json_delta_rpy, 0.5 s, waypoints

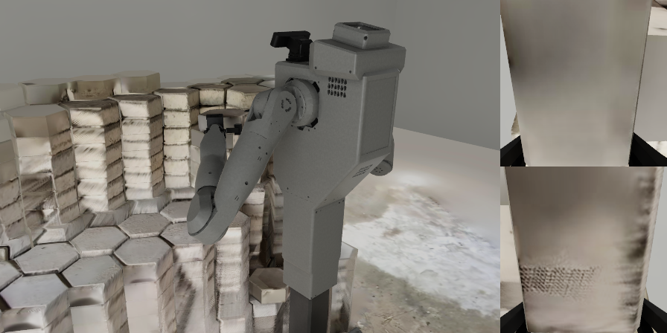R 440 -26 1367, 79 61 -7, 7 3 100, 74. L 432 150 1366, 81 -58 -9, -9 2 -100, 74. Camera -1037 1148 1836, 73 -59 -34, -63 -78 0

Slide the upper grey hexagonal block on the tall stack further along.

{"right": {"position": {"x": 7.1, "y": 0.6, "z": 1.0}, "rotation": {"roll": 0.0, "pitch": 0.2, "yaw": 0.1}, "grip": 0.36}, "left": {"position": {"x": 10.6, "y": 0.6, "z": 4.7}, "rotation": {"roll": 0.1, "pitch": 0.1, "yaw": 0.0}, "grip": 0.37}}
